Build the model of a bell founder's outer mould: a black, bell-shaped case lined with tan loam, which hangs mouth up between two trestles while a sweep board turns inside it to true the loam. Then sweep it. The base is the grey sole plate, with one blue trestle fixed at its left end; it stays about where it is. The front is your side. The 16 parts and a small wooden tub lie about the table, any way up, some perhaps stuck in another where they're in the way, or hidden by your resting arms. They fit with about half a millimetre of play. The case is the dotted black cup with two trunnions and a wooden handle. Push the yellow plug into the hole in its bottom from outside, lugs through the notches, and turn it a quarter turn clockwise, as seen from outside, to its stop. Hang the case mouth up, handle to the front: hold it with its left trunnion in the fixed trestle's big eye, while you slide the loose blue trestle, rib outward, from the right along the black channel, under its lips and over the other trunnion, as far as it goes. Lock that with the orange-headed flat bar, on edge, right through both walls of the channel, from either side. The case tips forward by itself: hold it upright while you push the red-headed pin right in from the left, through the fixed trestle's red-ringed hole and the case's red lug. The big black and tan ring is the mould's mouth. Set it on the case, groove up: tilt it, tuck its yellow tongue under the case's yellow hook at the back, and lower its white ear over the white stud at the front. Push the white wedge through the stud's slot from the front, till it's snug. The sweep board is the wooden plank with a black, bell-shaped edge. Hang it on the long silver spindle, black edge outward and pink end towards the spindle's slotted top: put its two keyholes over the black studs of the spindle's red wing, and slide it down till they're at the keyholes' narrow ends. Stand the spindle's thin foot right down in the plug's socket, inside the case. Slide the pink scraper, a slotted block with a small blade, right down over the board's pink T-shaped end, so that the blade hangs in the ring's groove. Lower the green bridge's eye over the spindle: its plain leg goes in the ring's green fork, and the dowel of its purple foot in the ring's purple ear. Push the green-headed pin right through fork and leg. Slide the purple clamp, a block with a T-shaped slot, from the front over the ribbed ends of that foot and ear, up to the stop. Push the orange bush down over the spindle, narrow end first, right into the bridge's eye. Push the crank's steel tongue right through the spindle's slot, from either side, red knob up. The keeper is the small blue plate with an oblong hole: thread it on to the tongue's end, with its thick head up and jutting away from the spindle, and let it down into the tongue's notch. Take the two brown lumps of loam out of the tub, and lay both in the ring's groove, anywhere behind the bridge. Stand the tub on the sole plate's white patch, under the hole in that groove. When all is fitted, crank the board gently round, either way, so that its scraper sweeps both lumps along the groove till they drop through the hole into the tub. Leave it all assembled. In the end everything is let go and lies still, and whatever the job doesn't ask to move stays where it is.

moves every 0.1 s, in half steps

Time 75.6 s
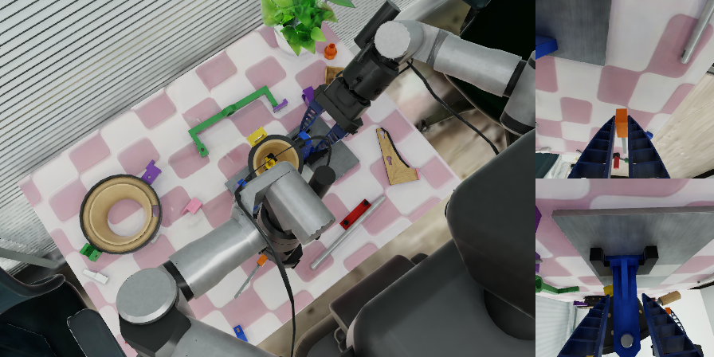C576 R518767338446571455564499423041e608695336 L497765277484597481577500437014e463681249

L588552528499556501490
L588554528500552500490
L566540519500538500490
L543526512500524500490
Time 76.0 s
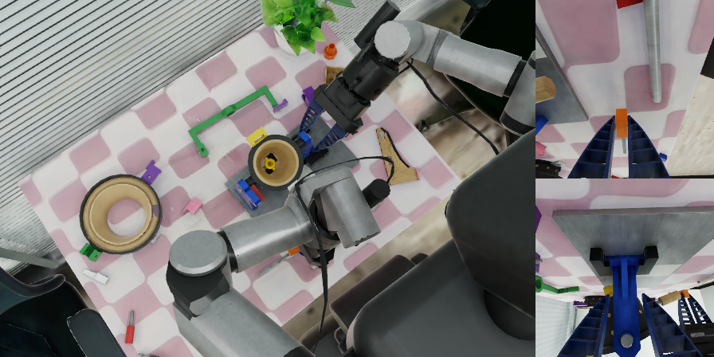C576 R518767338446571455564499423041e608695336 L513774281478597487553500415014e474686261

L519512506500512500490e518494522
L506504503e506488514
L497500503
hold
